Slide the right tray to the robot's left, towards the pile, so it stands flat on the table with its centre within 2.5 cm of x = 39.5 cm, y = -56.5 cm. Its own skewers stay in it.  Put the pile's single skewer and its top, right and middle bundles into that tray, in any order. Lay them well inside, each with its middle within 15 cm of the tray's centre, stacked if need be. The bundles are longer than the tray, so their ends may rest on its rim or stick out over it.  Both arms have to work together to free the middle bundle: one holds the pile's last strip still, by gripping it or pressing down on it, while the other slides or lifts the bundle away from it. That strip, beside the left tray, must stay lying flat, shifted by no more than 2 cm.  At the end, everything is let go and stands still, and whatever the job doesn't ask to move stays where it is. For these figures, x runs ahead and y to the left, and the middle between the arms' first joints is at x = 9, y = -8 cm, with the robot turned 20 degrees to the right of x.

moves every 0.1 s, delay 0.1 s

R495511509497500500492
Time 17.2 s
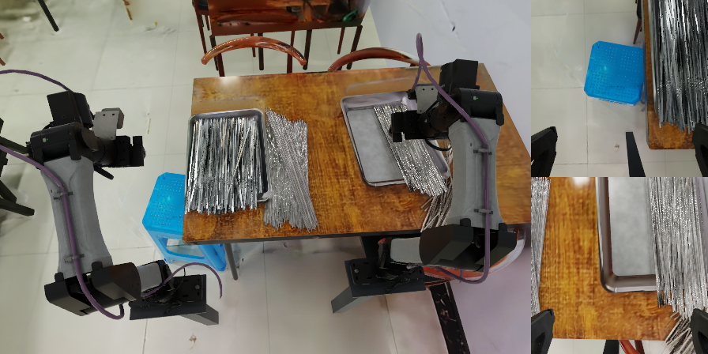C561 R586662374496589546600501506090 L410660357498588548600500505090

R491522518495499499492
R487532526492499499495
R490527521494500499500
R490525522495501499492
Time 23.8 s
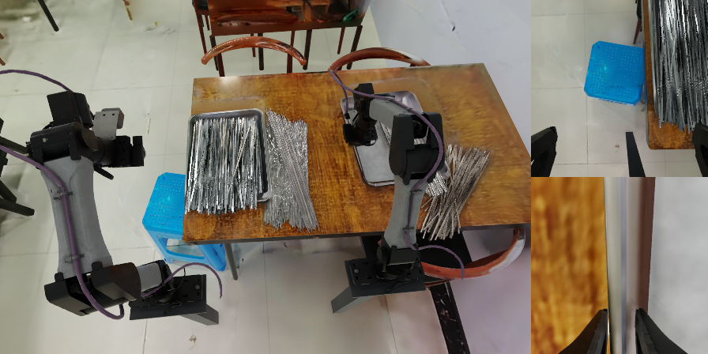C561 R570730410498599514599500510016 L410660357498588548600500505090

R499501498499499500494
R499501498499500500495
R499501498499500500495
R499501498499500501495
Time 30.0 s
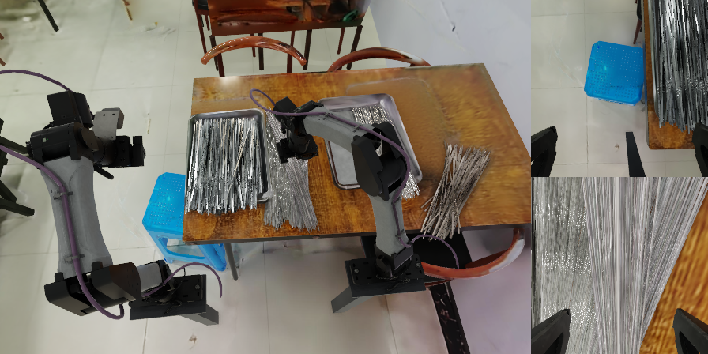C561 R519721390498599511597499524068 L410660357498588548600500505090

R498514504502502499500
R498513504502502498500
R498515503502502498500
R499518502501502497500
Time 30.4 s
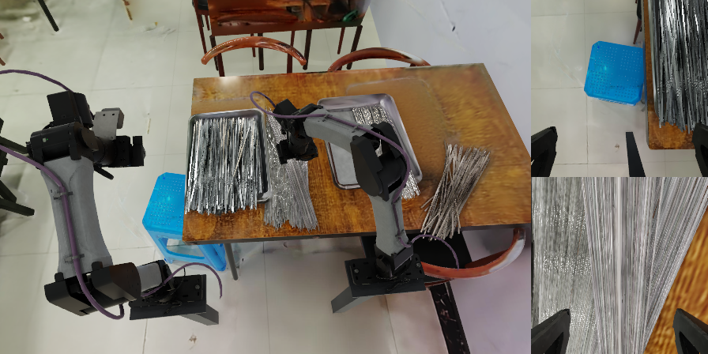C561 R518723390497599513597500523068 L410660357498588548600500505090

R500516501501502497500
R499513501501501497500
R499510501
R499508501
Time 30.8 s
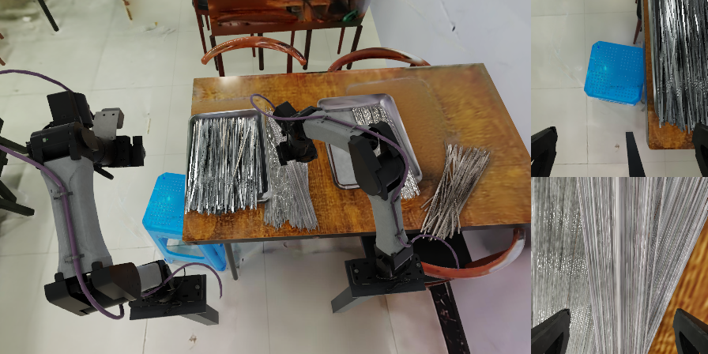C561 R518725390497599513597500523068 L410660357498588548600500505090

R499508500
R499508500
R499508500
R500508500
R500508500
R500508500
R500508500
R500508500
R500508500
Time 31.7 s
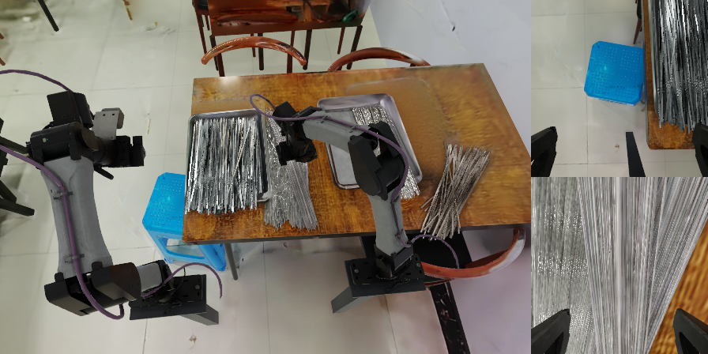C561 R518725391497599513597499523068 L410660357498588548600500505090

R500507500
R500507500
R500506500
R500506500
R500506500
R500506500
R500506500
R499505500
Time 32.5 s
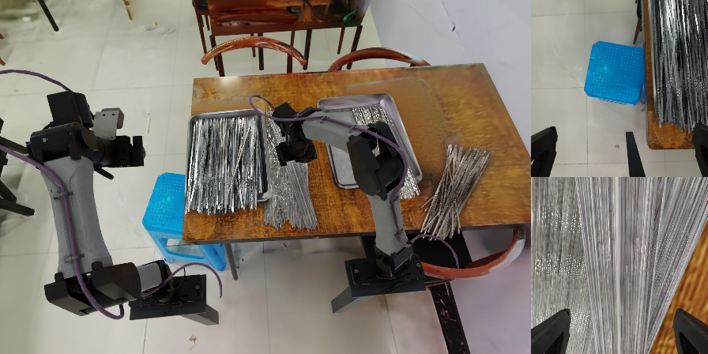C561 R518726391498599513597498523068 L410660357498588548600500505090

R499503500
hold
hold
hold
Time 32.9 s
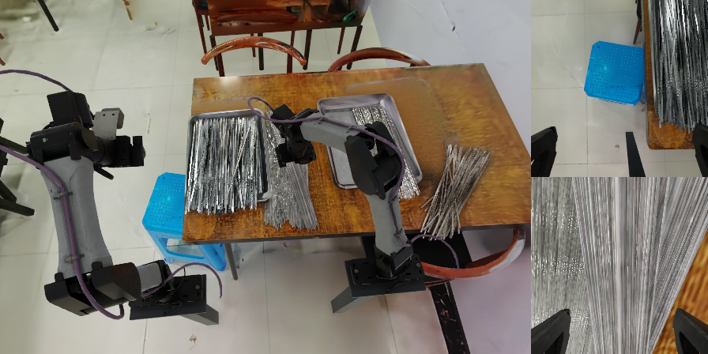C561 R518727390500599513597497522068 L410660357498588548600500505090

hold
R499504504
R498509507
R498509507
R498510507
R498506508
R498505508
